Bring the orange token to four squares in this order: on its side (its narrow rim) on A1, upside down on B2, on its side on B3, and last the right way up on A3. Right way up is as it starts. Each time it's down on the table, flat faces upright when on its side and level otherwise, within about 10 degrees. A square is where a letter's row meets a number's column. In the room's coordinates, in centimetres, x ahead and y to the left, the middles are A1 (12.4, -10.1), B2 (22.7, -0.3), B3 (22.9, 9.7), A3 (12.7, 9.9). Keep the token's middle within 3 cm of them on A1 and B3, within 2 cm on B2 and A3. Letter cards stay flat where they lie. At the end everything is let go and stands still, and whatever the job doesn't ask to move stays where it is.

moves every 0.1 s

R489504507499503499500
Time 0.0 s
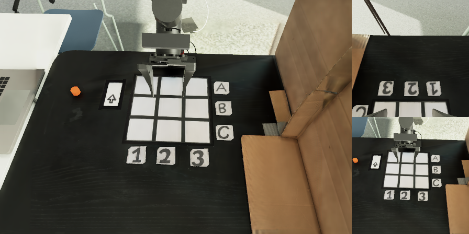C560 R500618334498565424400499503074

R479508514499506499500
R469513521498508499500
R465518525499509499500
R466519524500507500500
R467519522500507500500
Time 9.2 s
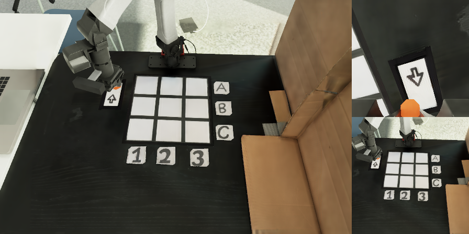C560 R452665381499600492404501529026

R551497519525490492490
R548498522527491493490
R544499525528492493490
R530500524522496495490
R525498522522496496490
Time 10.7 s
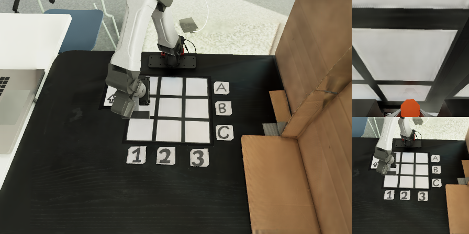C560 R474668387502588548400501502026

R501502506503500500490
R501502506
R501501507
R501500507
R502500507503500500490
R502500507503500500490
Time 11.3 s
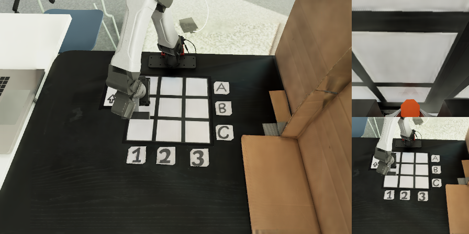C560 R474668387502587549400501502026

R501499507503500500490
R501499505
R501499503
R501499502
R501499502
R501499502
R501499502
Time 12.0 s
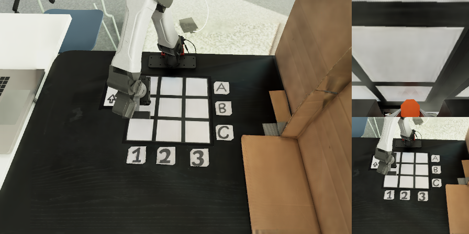C560 R474668388501586550400500502026

hold
hold
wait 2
R500503500
R500506499
R500508499
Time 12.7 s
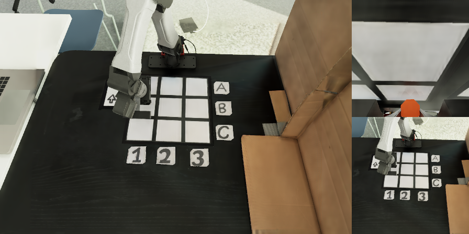C560 R474668389502586551400501502026

R499509498
R499509496
R498509495
R498507495497500501522
R498506495497500501522
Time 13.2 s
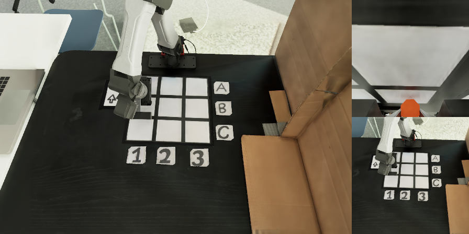C560 R475670390502585553400502502035

R498505495497500501521
R498505495
R498504495
R498503496
R499502497
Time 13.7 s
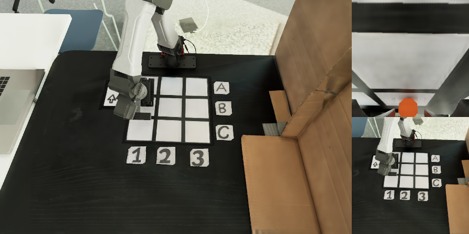C560 R474671389502586551400501502048

R499501498
R500494499496500500516
R500486500493500499516
R500480500486500500509
R501475499480500499500
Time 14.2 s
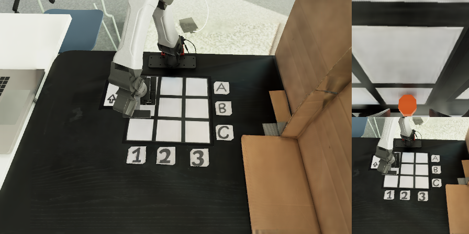C560 R474668388500590544400499501064

R501477500476500499500
R501483499474500498500
R502492499473499497500
R502497497472498497500
R502500495471498497500
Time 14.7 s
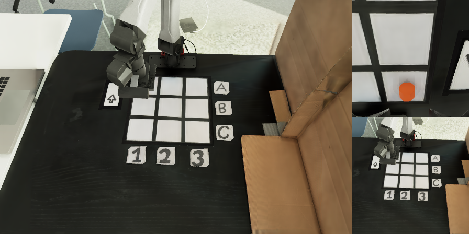C560 R474663390499599513400499504063

R502500493471497498500
R501500492470497498500
R501500491469496499500
R501499490469496499500
R502499490469495499500
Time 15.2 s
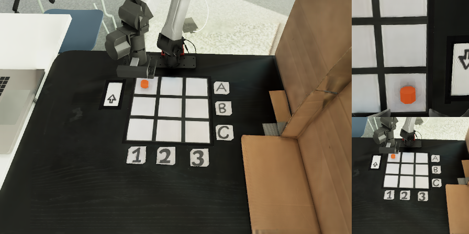C560 R474664391499597478400500506063

R502498489469495499500
R502498489469495500500
R503497488468494500500
R503496488468493501500
R504495488468493501500
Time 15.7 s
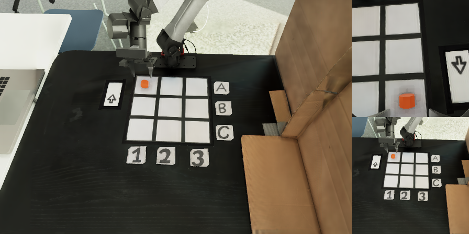C560 R474665391498584445400503509063

R504493487467492502500
R505492486467491503500
R506491486468491504500
R508492487472492504500
R508493487476493503500
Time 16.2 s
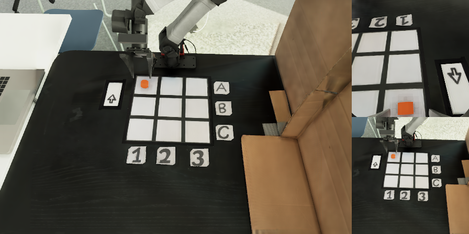C560 R473665389497561421400504507063

R507496489483494504500
R505498491488495504500
R503500493492496504500
R502499495494498503500
R500497496496499502500
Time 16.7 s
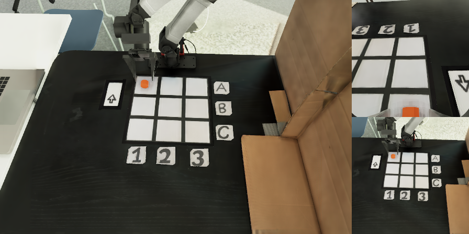C560 R475666387502553415400505501063

R498495497496500503500
R498495497497501503500
R498495497497501503500
R498495497497501502500
R500496498
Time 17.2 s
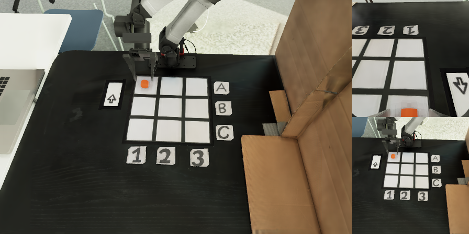C560 R475666387500551414400501501063

R501498498
hold
hold
hold
hold
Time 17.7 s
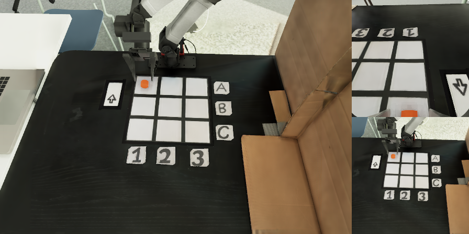C560 R475665387500550413400502501063

R501506501
R501512502
R501516502
R499516502
R496513502500499503500
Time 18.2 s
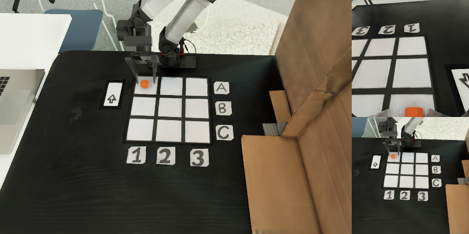C560 R477670387501550413400506502063

R494511502500499504500
R493507501500499505500
R494505500500498505500
R495502500500499504500
R496501500500499503500
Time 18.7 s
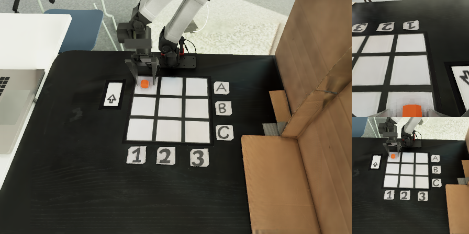C560 R476672387500550413400505502063

R497501500500499503500
R498501500
R499501500500499502460
R499500500500499501460
R499500500500499500460
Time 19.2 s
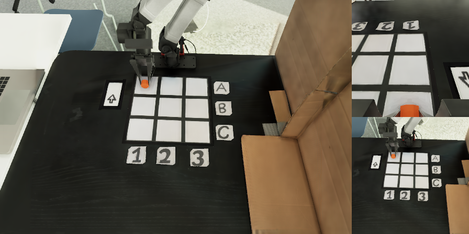C560 R475673387500550413400503501027

R500500500500500500472
R499500501501500500475
R499500501501500501475
R499500501501500500475
R499494501505500500490
R500488501508500500490
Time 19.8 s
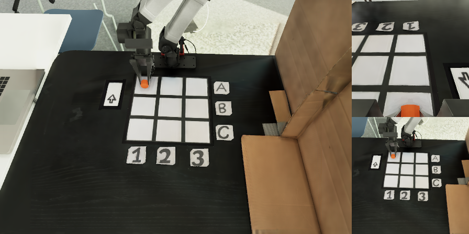C560 R475672387500550414400501501026

R501483500515500500490
R504482500520502497490
R510488499525504494490
R512495499529508492490
R513501499531511492490
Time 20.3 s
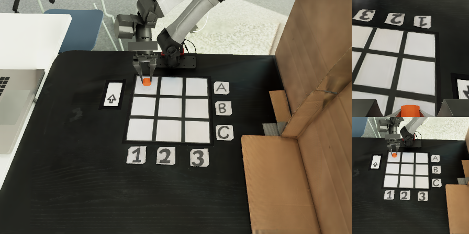C560 R480665383506569428401498489026

R509503498532513495490
R505502495532515499490
R504501492532515502490
R505500489530515504490
R506499486529514506490
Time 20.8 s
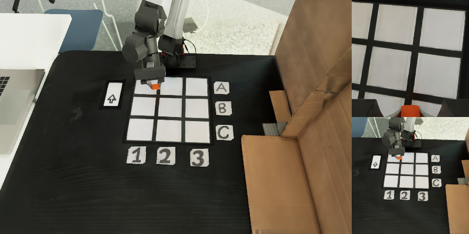C560 R487667379510591460401506490026

R508498485527513506490
R511497485527511506490
R513497488528510505490
R515497490529508504490
R516497493529507504490
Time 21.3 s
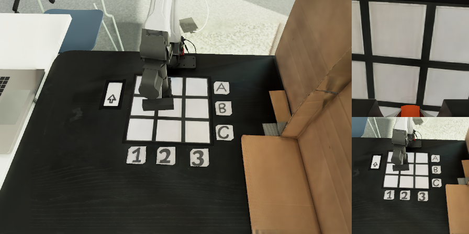C560 R494667369504600497400504497026

R516496495530506503490
R515496499530505503490
R513495500531504503490
R510495505530503503490
R509494507530502502490
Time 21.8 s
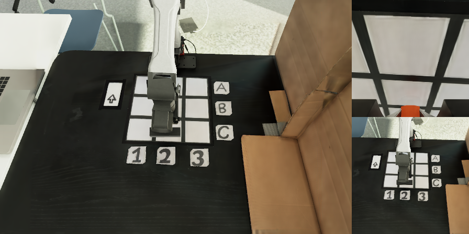C560 R499668363503596527400503500025

R505497511525501502490
R503499512520500502490
R502501512515500502490
R501500509511500502490
R501502505507500502490
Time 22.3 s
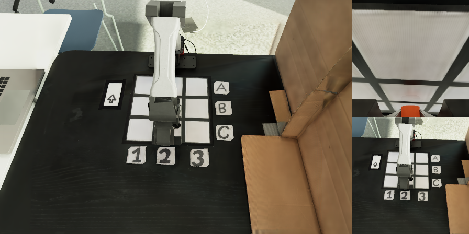C560 R500669365504588548400503502025

R501504503504500502490
R501506502503500502490
R501505502503500502490
R501505502503500502490
R501504501502499502490
